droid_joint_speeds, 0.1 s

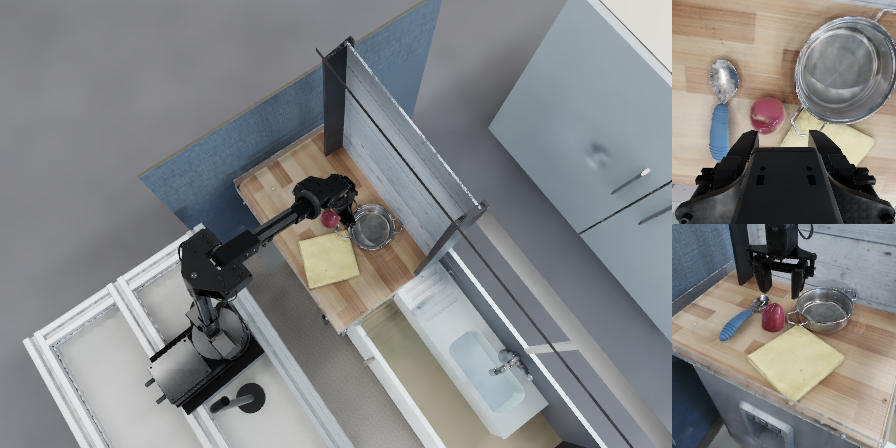R joints 5 13 15 9 62 0, 321 39 82, -2 0 -100, 4 -100 0, 39. Camera 125 -196 1110, 17 21 -96, 77 -64 0

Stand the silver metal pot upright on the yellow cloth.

[-0.05, 0.12, -0.06, -0.03, -0.01, -0.07, 0.52]
